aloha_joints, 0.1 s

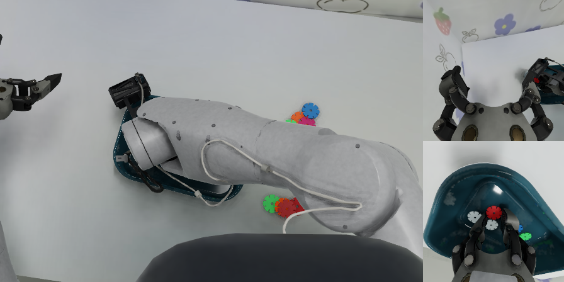R joints 0 -110 -43 -57 48 35 32, 381 135 17, 16 11 -98, 50 -87 -1, 30. L joints 83 -84 -117 -118 61 -35 -69, 458 347 219, 79 -21 -57, -27 -96 -2, 121. Camera 187 30 1020, 19 1 -98, 5 -100 0
[1.448, -1.470, -2.044, -2.053, 1.072, -0.606, -1.213, 1.00, -0.001, -1.917, -0.759, -0.988, 0.839, 0.605, 0.561, 0.25]

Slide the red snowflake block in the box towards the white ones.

[1.448, -1.470, -2.044, -2.053, 1.072, -0.606, -1.213, 1.00, -0.001, -1.915, -0.758, -0.988, 0.838, 0.604, 0.562, 0.17]
